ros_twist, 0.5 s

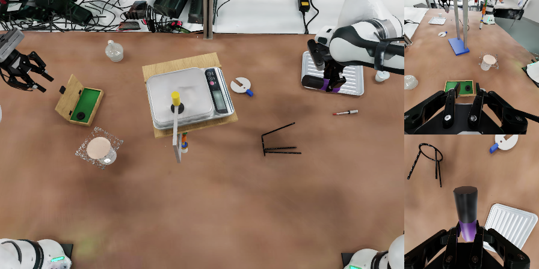R 614 -429 152, -15 -7 -99, 98 11 -16, 40. L 552 555 213, -24 -65 -72, -96 24 11, 45. Camera 3 0 1023, 42 2 -91, 3 -100 -1

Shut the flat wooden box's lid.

right_twist: {linear: {x: 0.083, y: -0.077, z: -0.042}, angular: {x: -0.24, y: -0.11, z: -0.07}}
right_gripper: {position: 0.000}
left_twist: {linear: {x: 0.044, y: 0.044, z: -0.048}, angular: {x: -0.38, y: -0.04, z: 0.03}}
left_gripper: {position: 0.045}
